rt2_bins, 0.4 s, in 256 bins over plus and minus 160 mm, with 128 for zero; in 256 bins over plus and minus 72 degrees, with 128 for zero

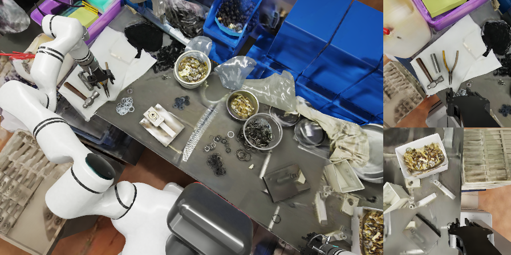R 166 -350 112, 0 0 -100, -100 -7 0, 25. L 255 558 106, 0 1 -100, 82 -58 0, 50. Camera 102 46 933, 22 15 -96, 55 -83 0

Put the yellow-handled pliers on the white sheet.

0 128 128 128 128 128 128 157 130 122 137 126 129 128 57
